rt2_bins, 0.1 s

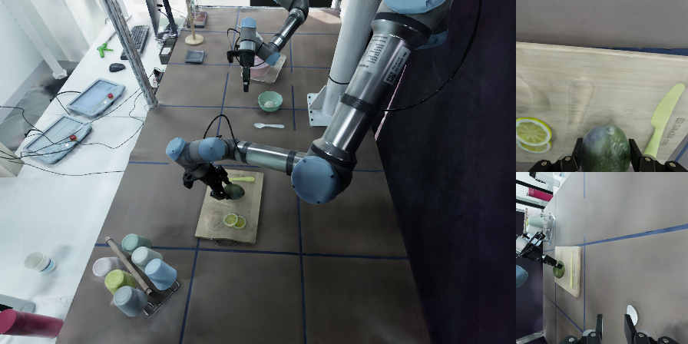R 461 41 166, 2 77 -64, -1 -64 -77, 30. L 506 561 58, -50 1 -87, -2 -100 0, 60. Camera 366 1118 1010, 2 -57 -82, -100 -3 0

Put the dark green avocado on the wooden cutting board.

0 128 128 128 128 128 128 168 128 128 128 128 128 128 0
